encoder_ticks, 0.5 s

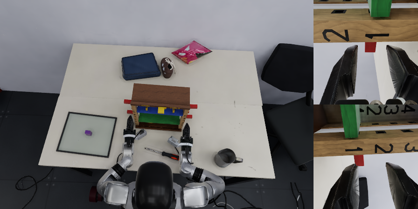R joints -28 -42 60 -26 -38 68 -22, 327 -149 90, 100 -5 2, -2 0 100, 34. L joints -20 29 -34 -9 65 42 1, 364 137 73, 100 2 0, 0 0 -100, 33. Camera -18 10 1096, 42 -1 -91, 3 -100 2
1735,1575,2729,1754,1617,2821,1792,34,1821,2377,1657,1941,2783,2531,2058,33

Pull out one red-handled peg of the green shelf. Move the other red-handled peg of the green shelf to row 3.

1711,1612,2698,1849,1655,2785,1785,34,1822,2377,1657,1941,2783,2532,2058,34
